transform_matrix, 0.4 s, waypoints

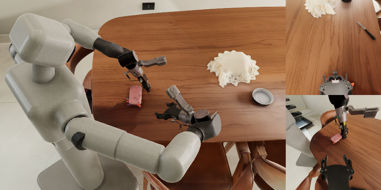R 393 -191 155, -7 82 -57, 100 8 1, 69. L 474 15 62, 37 -19 -91, -48 -88 -1, 2. Camera -85 -644 1162, 37 46 -81, 78 -62 0
right matrix: -0.052 0.997 -0.065 0.393 0.571 0.083 0.816 -0.191 0.819 0.005 -0.574 0.155; gripper: 0.069
left matrix: 0.795 -0.483 0.367 0.474 -0.444 -0.876 -0.190 0.015 0.413 -0.012 -0.911 0.062; gripper: 0.002

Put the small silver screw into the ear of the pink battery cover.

right gripper: 0.071
left matrix: 0.510 -0.700 0.500 0.455 -0.505 -0.714 -0.485 0.041 0.696 -0.004 -0.718 0.061; gripper: 0.000
